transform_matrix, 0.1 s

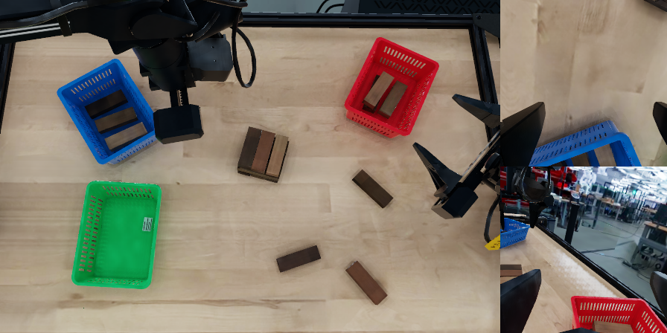R 100 -256 173, 66 75 -4, 74 -64 22, 80. L 174 102 101, 3 -8 -100, -99 -15 -2, 79. Camera -118 16 708, 29 -3 -96, -1 -100 3
right matrix: -0.141 0.735 0.663 0.100 0.179 -0.639 0.748 -0.256 0.974 0.224 -0.041 0.173; gripper: 0.080
left matrix: 0.151 -0.988 0.030 0.174 -0.985 -0.153 -0.079 0.102 0.083 -0.018 -0.996 0.101; gripper: 0.079

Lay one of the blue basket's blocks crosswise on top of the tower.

right matrix: -0.141 0.735 0.664 0.100 0.179 -0.641 0.747 -0.256 0.974 0.224 -0.041 0.173
left matrix: 0.310 -0.950 0.045 0.182 -0.944 -0.313 -0.099 0.149 0.108 -0.012 -0.994 0.099; gripper: 0.080
